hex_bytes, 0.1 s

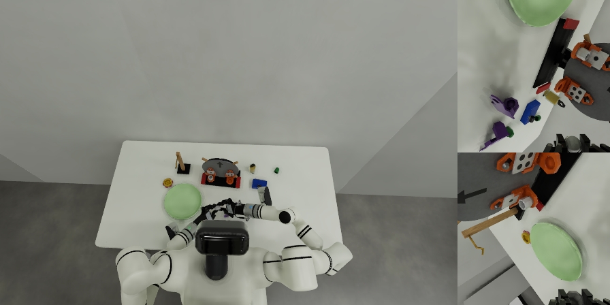R -45 1161 368, -82 50 27, 25 75 -62, 21. L -76 1162 358, 56 41 72, -24 -75 62, 21. Camera 1330, -1 87 49, 100 1 0

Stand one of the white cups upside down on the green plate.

8008008007F280F8096B4800800800800800800BAA
